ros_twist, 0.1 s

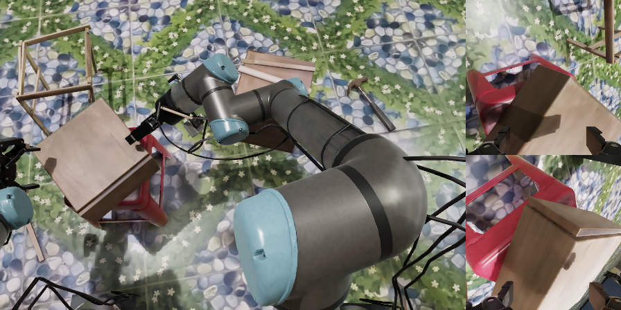R 480 248 369, -26 76 -59, -74 24 63, 88. L 375 477 392, 43 -31 -85, 88 -8 47, 87. Camera 124 -25 1156, 36 2 -93, 3 -100 -1

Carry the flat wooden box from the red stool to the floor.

right_twist: {linear: {x: 0.000, y: 0.000, z: 0.000}, angular: {x: 0.00, y: 0.00, z: 0.00}}
right_gripper: {position: 0.088}
left_twist: {linear: {x: -0.018, y: -0.012, z: -0.013}, angular: {x: -0.01, y: -0.18, z: -0.23}}
left_gripper: {position: 0.088}
